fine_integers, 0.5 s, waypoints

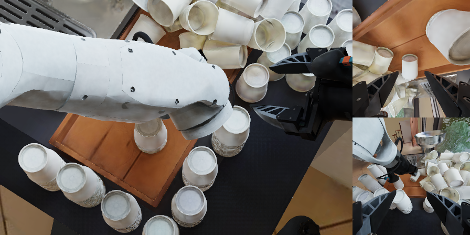R 429 -60 188, 12 81 -57, 96 -25 -15, 70. L 462 131 81, 37 31 -88, -70 71 -4, 61. Camera 143 28 959, 27 5 -96, 19 -98 0
42856,-6028,18771,-18817,-13473,-8413,6969,46164,13058,8105,-10256,24480,2055,6147

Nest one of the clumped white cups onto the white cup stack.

42867,-6032,18785,-18811,-13461,-8408,7080,46919,13011,6923,-10228,24499,2061,6184
